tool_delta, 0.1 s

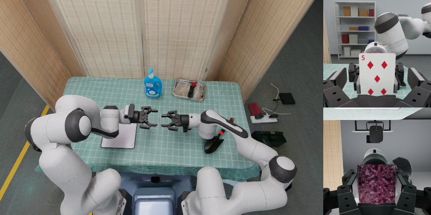R 34 1001 527, -100 -1 -2, 2 0 -100, 52. L -7 965 527, 100 -1 -2, -2 0 -100, 85. Camera 1189, 2 85 53, 100 -2 0

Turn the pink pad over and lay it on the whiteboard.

R511496500500500500460 L491496513504499500500
